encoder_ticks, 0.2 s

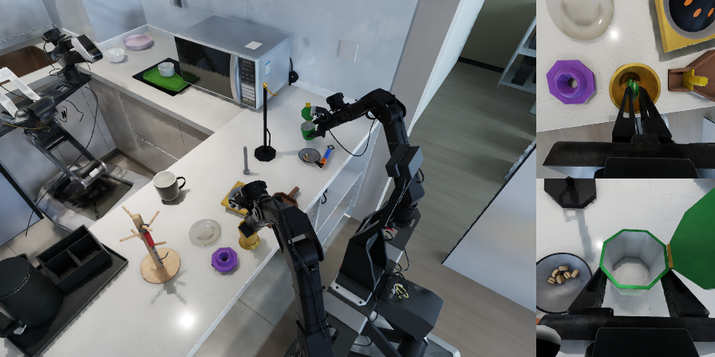R joints -22 126 -75 -7 30 -39, 498 -435 74, 73 25 -64, 43 -89 15, 63. L joints -30 113 -72 19 8 -21, 376 144 93, 46 -11 -88, -13 -99 5, 10. Camera -49 611 996, 41 -55 -73, -80 -60 1
1797,3481,1197,1972,2387,1603,63,1705,3335,1226,2261,2138,1814,10

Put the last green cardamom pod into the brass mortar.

1782,3515,1266,1805,2425,1718,22,1705,3335,1226,2261,2138,1814,7
